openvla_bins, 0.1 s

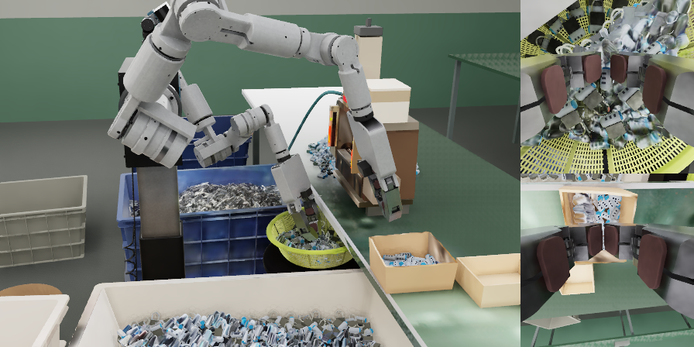R 331 106 1435, 33 83 44, -15 -42 90, 17. L 184 215 1927, 37 92 13, -47 31 -83, 17. Camera 769, 0 -94 -34

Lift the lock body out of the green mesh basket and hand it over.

128 128 128 128 128 128 42 128 128 128 128 128 128 42
